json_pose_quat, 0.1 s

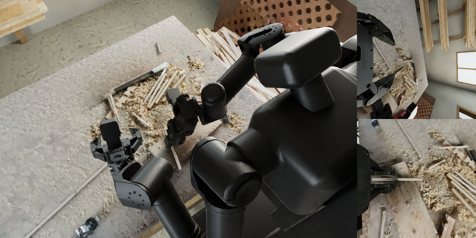R 304 166 53, 10 18 -98, -26 -95 -20, 10. L 385 339 221, 80 -21 -56, -27 -96 -1, 95. Camera -124 424 1119, 42 -28 -87, -56 -83 0
{"right": {"position": [0.304, 0.166, 0.053], "rotation": [0.097, -0.985, 0.134, -0.039], "gripper": 0.010}, "left": {"position": [0.385, 0.339, 0.221], "rotation": [0.057, 0.876, -0.121, 0.464], "gripper": 0.095}}

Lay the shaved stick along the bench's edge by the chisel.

{"right": {"position": [0.308, 0.162, 0.080], "rotation": [0.099, -0.985, 0.134, -0.042], "gripper": 0.000}}
